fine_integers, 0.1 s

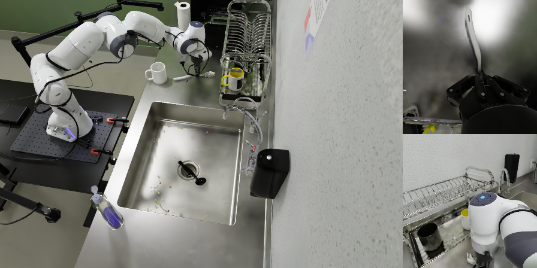R 530 514 19, 0 0 -100, -17 99 0, 10. Camera 751 -725 1194, -9 56 -82, 99 16 0
53042,51436,1867,2674,-31302,-31,1008

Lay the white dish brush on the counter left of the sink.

53020,51269,1809,2698,-31272,-20,496
